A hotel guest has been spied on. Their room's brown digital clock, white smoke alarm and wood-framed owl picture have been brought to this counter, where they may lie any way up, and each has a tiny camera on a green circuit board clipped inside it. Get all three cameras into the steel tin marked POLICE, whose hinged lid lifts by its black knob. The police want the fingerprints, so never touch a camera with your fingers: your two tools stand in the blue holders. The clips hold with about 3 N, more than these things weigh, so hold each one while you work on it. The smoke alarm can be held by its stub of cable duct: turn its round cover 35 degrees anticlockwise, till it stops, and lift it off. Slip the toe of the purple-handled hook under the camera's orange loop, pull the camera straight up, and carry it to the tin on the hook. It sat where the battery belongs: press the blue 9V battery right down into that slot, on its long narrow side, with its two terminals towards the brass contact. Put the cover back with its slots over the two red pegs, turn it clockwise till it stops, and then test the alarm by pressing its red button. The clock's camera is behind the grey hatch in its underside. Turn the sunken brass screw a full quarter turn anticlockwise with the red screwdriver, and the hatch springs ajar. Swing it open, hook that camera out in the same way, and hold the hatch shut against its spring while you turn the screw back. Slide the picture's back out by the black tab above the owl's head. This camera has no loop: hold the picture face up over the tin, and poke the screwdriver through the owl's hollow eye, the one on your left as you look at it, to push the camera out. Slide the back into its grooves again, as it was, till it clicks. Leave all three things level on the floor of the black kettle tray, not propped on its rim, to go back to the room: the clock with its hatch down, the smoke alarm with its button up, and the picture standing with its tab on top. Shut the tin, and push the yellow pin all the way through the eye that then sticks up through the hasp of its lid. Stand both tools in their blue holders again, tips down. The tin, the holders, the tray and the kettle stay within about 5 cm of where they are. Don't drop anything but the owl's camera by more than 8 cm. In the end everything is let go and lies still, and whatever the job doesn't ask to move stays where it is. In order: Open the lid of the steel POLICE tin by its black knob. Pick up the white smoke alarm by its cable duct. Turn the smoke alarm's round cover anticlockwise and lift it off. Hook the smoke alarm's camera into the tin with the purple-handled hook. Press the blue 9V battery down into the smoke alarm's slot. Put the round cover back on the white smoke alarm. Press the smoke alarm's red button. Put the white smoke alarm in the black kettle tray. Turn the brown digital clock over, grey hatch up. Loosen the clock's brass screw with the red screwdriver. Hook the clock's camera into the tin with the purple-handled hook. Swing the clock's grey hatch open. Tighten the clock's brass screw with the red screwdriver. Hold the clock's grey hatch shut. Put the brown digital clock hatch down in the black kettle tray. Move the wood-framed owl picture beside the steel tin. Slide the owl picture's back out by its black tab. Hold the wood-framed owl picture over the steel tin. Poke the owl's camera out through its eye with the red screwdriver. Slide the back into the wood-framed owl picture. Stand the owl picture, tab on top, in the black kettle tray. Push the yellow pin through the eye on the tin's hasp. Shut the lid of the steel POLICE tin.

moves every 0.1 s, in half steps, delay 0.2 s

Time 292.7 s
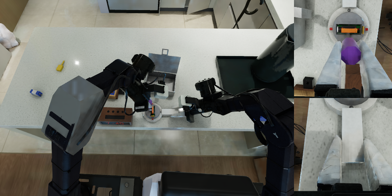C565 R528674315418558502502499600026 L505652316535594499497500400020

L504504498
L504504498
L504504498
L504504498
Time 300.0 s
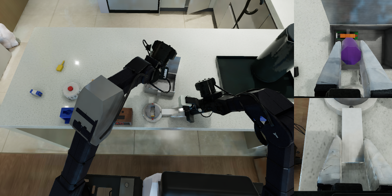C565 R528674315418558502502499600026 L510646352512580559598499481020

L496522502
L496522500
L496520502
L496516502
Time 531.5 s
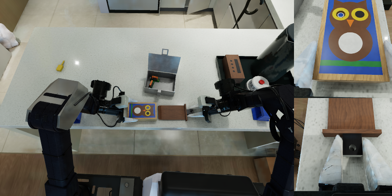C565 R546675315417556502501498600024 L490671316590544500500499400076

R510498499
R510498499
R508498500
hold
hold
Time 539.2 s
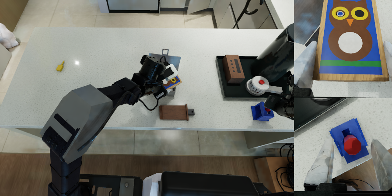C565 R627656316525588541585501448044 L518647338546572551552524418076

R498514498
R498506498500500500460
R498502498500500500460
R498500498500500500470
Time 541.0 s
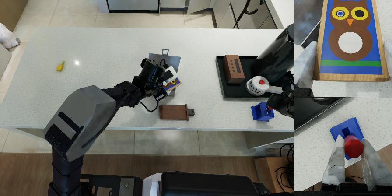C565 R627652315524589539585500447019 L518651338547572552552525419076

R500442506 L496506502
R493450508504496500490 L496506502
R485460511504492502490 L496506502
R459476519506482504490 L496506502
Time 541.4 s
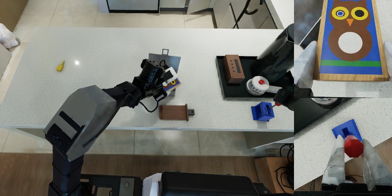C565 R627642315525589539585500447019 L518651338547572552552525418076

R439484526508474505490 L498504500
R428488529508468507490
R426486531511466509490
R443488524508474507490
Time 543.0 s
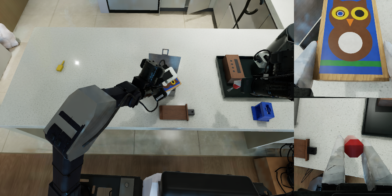C565 R585636330479582554598519509020 L518651338547572551552524418076

R441492526508476507490
R433490526508470507490
R441490524508474507490
R441490524508476507490
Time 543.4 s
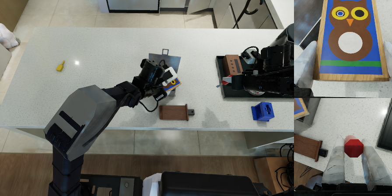C565 R574635334465578552593523527020 L518651338547572551552524418076

R433488526508472507490
R439488522508474505490
R441492522506474508490
R433490522507470510490
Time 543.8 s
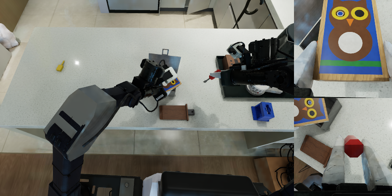C565 R561633339452573548585526546020 L518651338547572551552524418076

R443492522506476506490
R441494522506476506490
R433490522508472507490
R441490520508476507490
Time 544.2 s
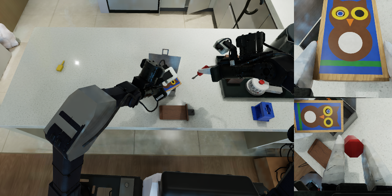C565 R552632343442570542576528558020 L518651338547572551552524418076

R449496515506478506490
R455498515504480506490
R455498515504482506490
R463498512504486504490
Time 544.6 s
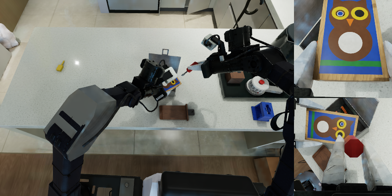C565 R541631346433565535564528572020 L518651338547572551552524418076

R474496508504490504490
R482500503504494504490
R486508501
R486510499
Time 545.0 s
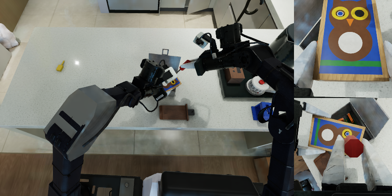C565 R536632348430564531559528575020 L518651338547572551552524418076

R488510497
R488510499
R488510501
R488506501
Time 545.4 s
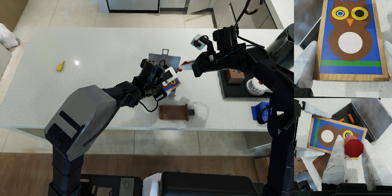C565 R534634348429563531558528576020 L518651338547572551552524418076

R492502498
R494498500
R496498500
R496496500
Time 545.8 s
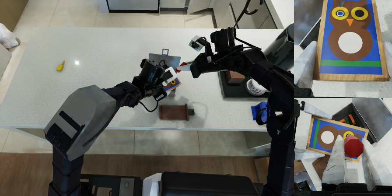C565 R533636348429563531558528576020 L518651338547572551552524418076

hold
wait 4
R498502502502500498490
R494506504504500496490
R494506502
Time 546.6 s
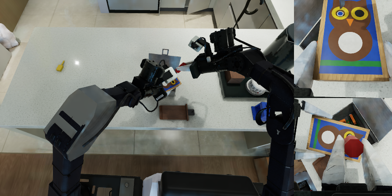C565 R533636348429563531558528577020 L518651338547572551552524418076

hold
hold
hold
hold
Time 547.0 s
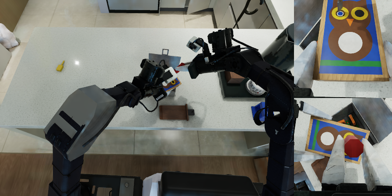C565 R532637348430564532558526577020 L518651338547572551552524418076

R498506500
R496514500
R494518498
R492518498
R494514498
R494516498
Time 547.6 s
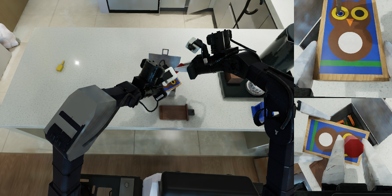C565 R531638349430563533558525577020 L518651338547572551552524418076

R492520498
R490524499
R490520497
R494514496
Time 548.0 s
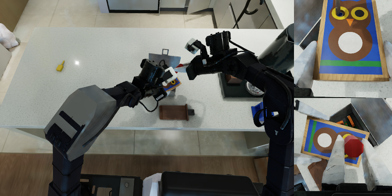C565 R531639349430563533558525577020 L518651338547572552552524418076

R496510496
R496510496
R496510496
R496510496
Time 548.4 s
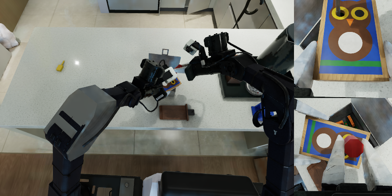C565 R530640349430563533559525577020 L518651338547572552552524418076

R496510496
R498508496
R498508496
R498508496
R502496502
R506486506
R506486504
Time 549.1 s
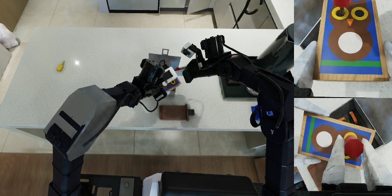C565 R529644348430564531558526577020 L518651338547572552552525418076

R504488502
R504494502
R504498502
R504500502
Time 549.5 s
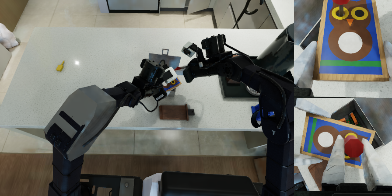C565 R529642348430564531558526577020 L518651338547572552552525418076

R504500502
R502500502
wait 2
R508492502
R512482503
R512472501
R514466499
R518458499
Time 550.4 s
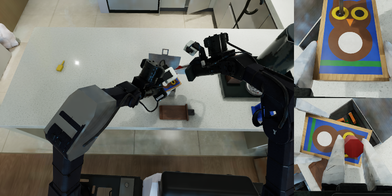C565 R531640349430564531558527577020 L518651338547572551552524418076

R520452499
R510466499
R500484498
R494498496
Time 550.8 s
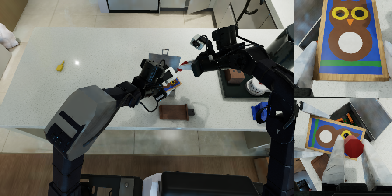C565 R535634349430564532559526576020 L518651338547572551552524418076

R494502496
R494502496
R494502496
R494502496
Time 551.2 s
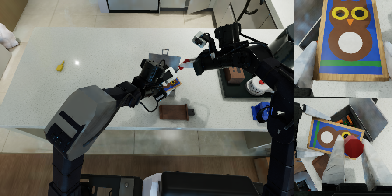C565 R535632349430564533559526576020 L518651338547572551552524418076

R496502498
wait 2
R521486489500504498490
R545470479498508498490
R545466481500508500490
R557480486498520498490
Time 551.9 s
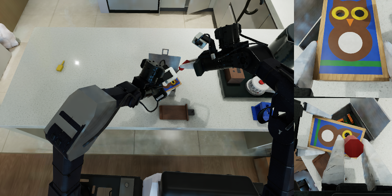C565 R536632347430564532559526576020 L518651338547572551552524418076

R565500482494532494490
R575510477490538493490
R575502475492538495490
R573502475494538494490 L498480500
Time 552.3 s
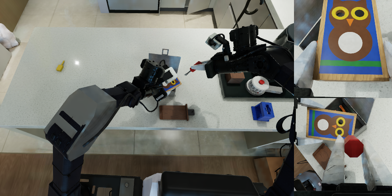C565 R547629344438567540571527566020 L518651338547572551552524418076

R571506476494538492490 L496462500498502498490
R571506476492538493490 L481464485495512490490
R571506476492538495490 L470468476497522480490
R573504477494540494490 L454480467497526476490
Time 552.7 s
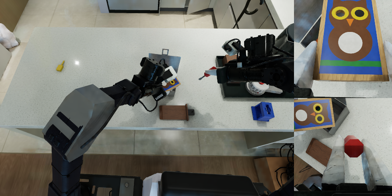C565 R560631339453573550586526544020 L517649337547573549551523417076

R573504477494540494490 L449488461495528476490
R571504476494538494490 L445492459493528476490
R571506476492538495490 L447490459495528476490
R573506475492538493490 L446494461494528474490
